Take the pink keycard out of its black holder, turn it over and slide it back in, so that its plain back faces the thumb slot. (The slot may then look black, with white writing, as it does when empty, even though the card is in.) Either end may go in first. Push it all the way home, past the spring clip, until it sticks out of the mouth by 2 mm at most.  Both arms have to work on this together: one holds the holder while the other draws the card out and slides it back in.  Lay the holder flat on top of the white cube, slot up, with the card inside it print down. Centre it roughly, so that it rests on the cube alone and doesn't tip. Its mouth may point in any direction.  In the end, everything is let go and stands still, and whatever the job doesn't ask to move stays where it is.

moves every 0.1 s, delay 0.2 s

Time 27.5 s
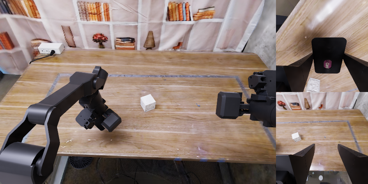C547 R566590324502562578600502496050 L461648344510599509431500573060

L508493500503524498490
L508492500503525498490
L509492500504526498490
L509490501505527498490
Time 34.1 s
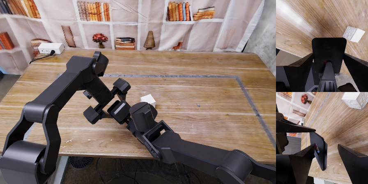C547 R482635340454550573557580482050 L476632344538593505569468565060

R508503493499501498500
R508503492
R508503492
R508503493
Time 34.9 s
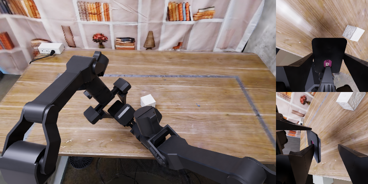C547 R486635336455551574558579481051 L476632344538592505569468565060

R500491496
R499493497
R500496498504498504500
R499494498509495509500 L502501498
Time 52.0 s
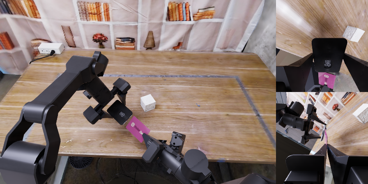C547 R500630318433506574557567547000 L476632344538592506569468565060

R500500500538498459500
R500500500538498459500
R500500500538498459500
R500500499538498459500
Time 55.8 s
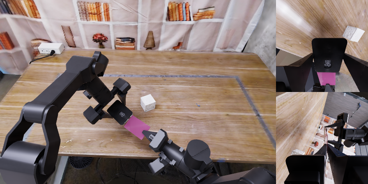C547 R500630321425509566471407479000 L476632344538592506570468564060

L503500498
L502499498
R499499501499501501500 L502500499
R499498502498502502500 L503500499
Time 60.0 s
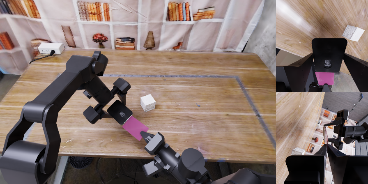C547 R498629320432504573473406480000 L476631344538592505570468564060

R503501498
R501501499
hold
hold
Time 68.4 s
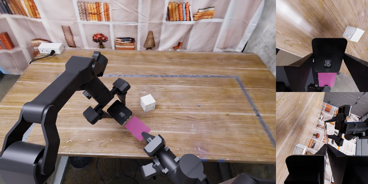C547 R500629320439504579472406482000 L476632344538592506569467565060

R502499503499491498500
R500500502500495499500
R497499502
R497499502
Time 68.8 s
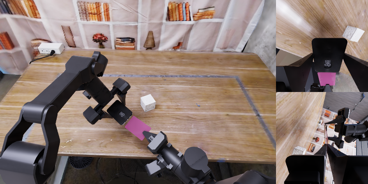C547 R500629320431506572472406481000 L476632344538592506569467565060

hold
hold
hold
hold
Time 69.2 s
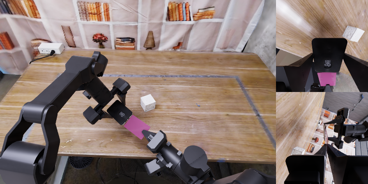C547 R500629321431505572472406481000 L476632344538592506569467565060

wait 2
R501500499498499501500
R500499500497500503500
L503499500
L504500499500501500490
L505500498
L505500498
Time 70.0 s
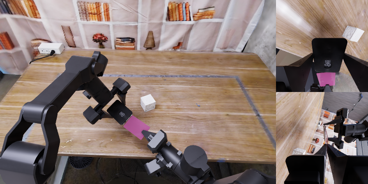C547 R499629321431506572475405483000 L476631344538592506569467564060

L503500499
hold
R501499502501500498500
R501498504503500496500
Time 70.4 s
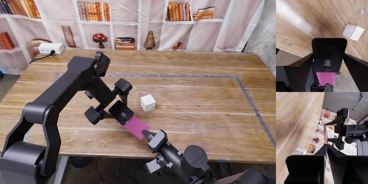C547 R500629321431506572474405483000 L477631343538592506570467564060

R499499504502501498500 L500500500
R497499503501503500500 L498500501
R496500502501503501500 L498500500
R497500503 L498500500
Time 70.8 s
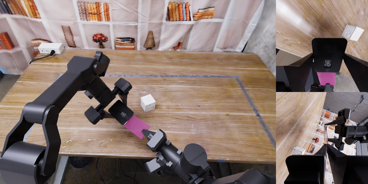C547 R499629322432506573471406481000 L477631344538592506569467564060

R497500503501503501500 L499501500
R496500502501503501500 L499501500
R496500501501503501500 L499501499
R496500502501503501500 L500500500499500500490
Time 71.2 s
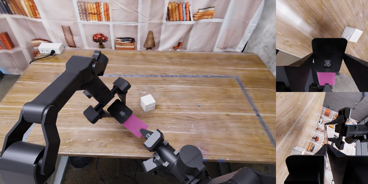C547 R498629322435505576471406481000 L476631345538592507569467564060

R496500502501503501500 L500501500
R496500502 L501500499
R497500502500501501500 L501501498
R498499501 L502500498
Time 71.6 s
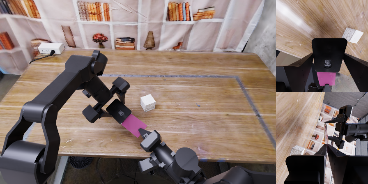C547 R497629323438503578471406481000 L474632345537593507570468564060

L502500498
L503500498
L503500499
L503500498
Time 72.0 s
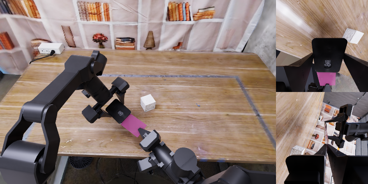C547 R497630323438503579471406481000 L474632345537593507570468564060

L502500499
L503500498
L503499498
L503500499
L503500499
L503499499
L503499498
L503499498
R500499498 L503500498
R502499497 L503500498
R502500496 L503499499
R501500497
R502501497
R503501497
R503501496
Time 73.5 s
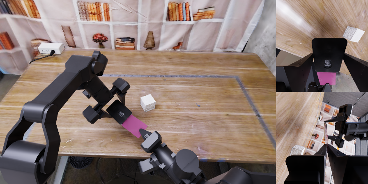C547 R497629322438502579472406481000 L475631344538593505570468564060

R502500496
R502500496
R503501497
R504501497
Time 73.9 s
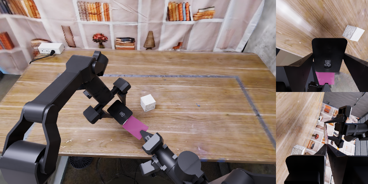C547 R498629321438503578472406481000 L476631344538592505570468564060

R504500497
R504500497
R502500498
hold
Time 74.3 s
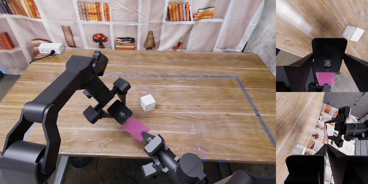C547 R499629320438503578472406481000 L476631344538592505570468564060

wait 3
R501499501
R502498502
R502499503499501501500
R501499503
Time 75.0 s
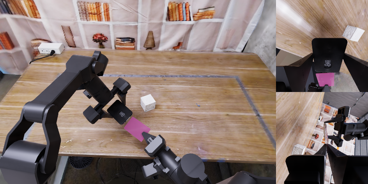C547 R500629320438503578472406481000 L476631344538592505570468564060

R499499504
R498499504
R498500502
hold
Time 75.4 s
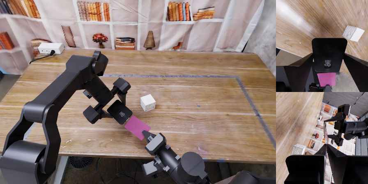C547 R500628321438502578473406481000 L476631344538592505570468564060

hold
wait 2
R500500500499499499500
hold
hold
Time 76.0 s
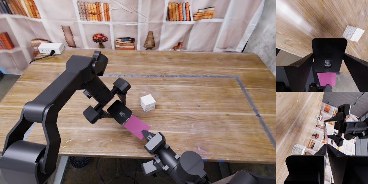C547 R500629321438503578472406482000 L476631344538592505570468564060

hold
hold
hold
hold
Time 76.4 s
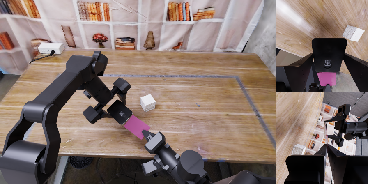C547 R500629321438504578472406482000 L476631344538592505570468564060

hold
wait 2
R501500500502500497500
R501501500504500495500
R500501500503500496500 L502501499
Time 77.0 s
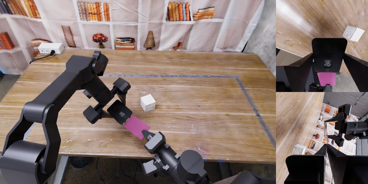C547 R500629321438504578471406482000 L476631344538592505570468564060

L504501498
L505500498
L504499498500501500490
L502499500
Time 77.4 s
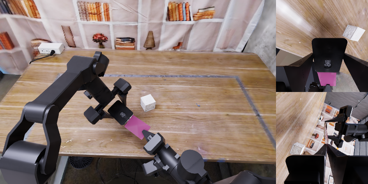C547 R500629321438504578467408479000 L477632343538592505570468564060

hold
R501500502498501503500
R501498503497502506500
R499499503498503504500 L499500500
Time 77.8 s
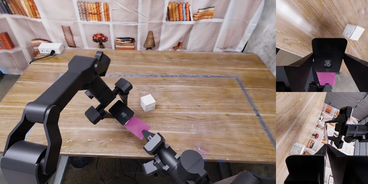C547 R500629321438504578468407480000 L477631343538592505570468564060

R497500503500503502500 L498500500
R496500503 L498501500
R496499502501502501500 L498500501
R496500502 L498499501
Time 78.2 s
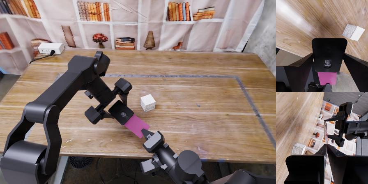C547 R499629322440503580472406482000 L477631344538592505570468564060

R496500502501503501500 L499501500500499500490
R496501501501503501500 L498500501
R496500501501503501500
R496500501501503501500 L499500500
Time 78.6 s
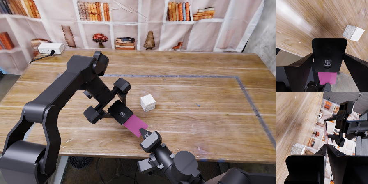C547 R497629323443501582472406482000 L476632344538592505570468564060

R495500501 L499501500
R497500501
hold
hold
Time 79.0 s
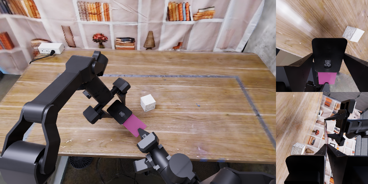C547 R496629323446500584472406482000 L475631344538592506569468565060

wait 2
R496500504
R493500507
R492500509
R493500507
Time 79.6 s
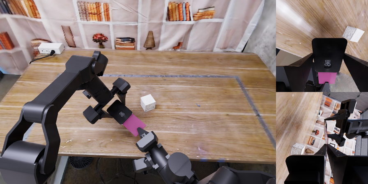C547 R495629325446500584472406482000 L475631344538592506569468565060

R493500506
R494500505
R494500505
R495500505
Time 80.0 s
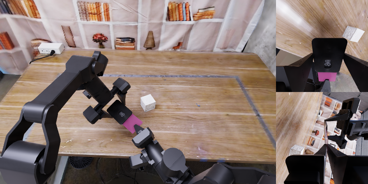C547 R492629328446500584472406482001 L475632344538592505569468565060

R495500505
R496500504
R496500503
R497500503
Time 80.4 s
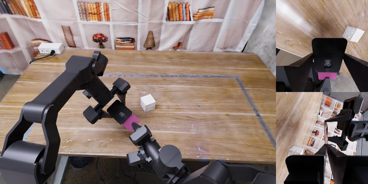C547 R491630330446500584472406482001 L475632344538592505569468565060

R497500503
R496500503
R496499503
R496499503
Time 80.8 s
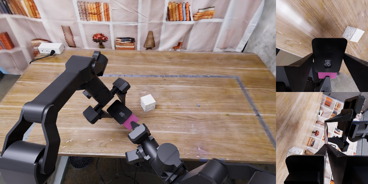C547 R489630331446500584472406482001 L475631344538592506569468565060

R496500503
R496499503
R496499503
R496500503
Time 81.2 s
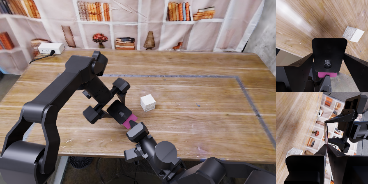C547 R488630332446500584472406482000 L475631344538592506569468565060

R497499503
hold
hold
hold
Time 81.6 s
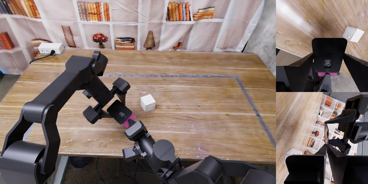C547 R487630333446500584472406482000 L475632344538592506569468565060

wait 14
R500500500500500500524
R500500500501501500524
R500500500500500500519
R501502500 L498500501
L498500501
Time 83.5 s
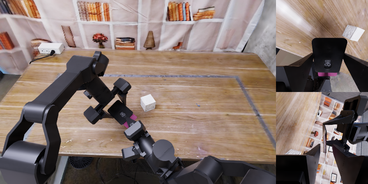C547 R486629333445499584473406481026 L476631344538592505569468564060

hold
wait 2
R503500498
R505501495
R507500492
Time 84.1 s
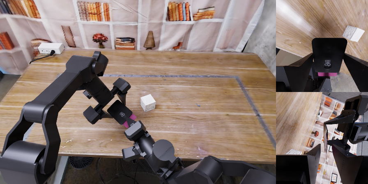C547 R487630333446500584472406482025 L476632344538592505569468565060

R508500491
R508500492
R507500493
R504499496
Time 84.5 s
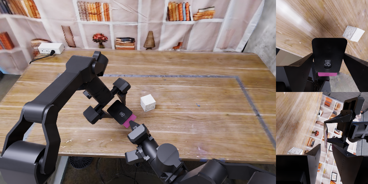C547 R490630329446500584472406482025 L476632344538592505569468565060

R502499499488500519500
R500500500476498538500
R500500499470497548500
R500500500469498547500
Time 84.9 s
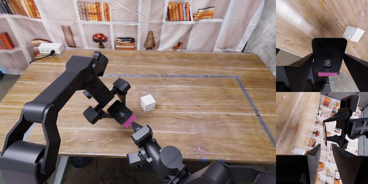C547 R491629328446499584497400497025 L476632344538592505569468565060

R499501500469498546500
R500500500469498547500
R500500500470497547500
R500500500470498547500
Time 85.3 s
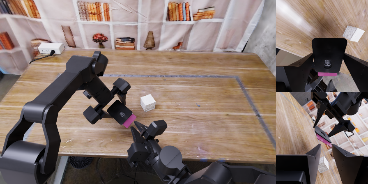C547 R491630328446499584557426536025 L476632344538592505569468565060

R497500502481497528500
R495501504493495508500
R495499505501496498500
R496500504500496499500
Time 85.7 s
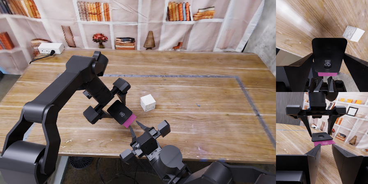C547 R490629329444499583578467553025 L476632344538592505569468565060

R495501504499496499500
R495500504499496499500
R496499503
R496499503500497500500
